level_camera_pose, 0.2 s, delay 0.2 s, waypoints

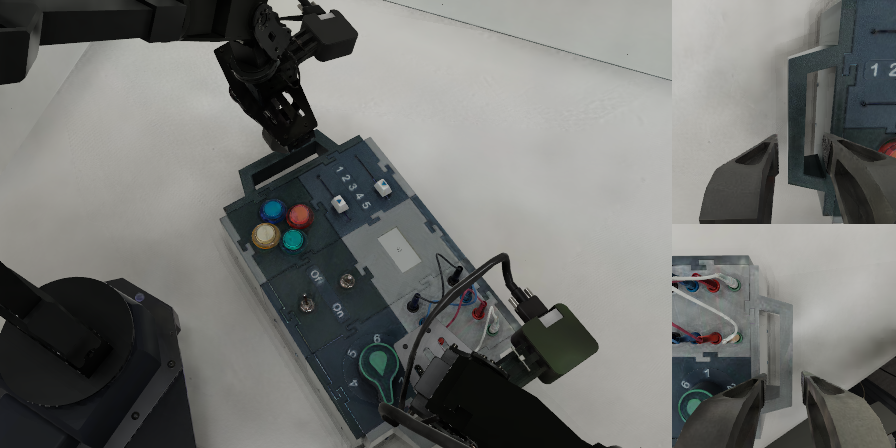R 124 619 99, 17 98 12, 54 1 -84, 30. L -70 620 424, 9 99 6, 53 0 -85, 30. Camera 752, 0 90 44, 100 0 0
R531655275517598512554501416030 L482655356509599506553500415030

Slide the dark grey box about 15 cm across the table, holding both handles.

R533662274516598513555502416029 L481662356509599506553500415029
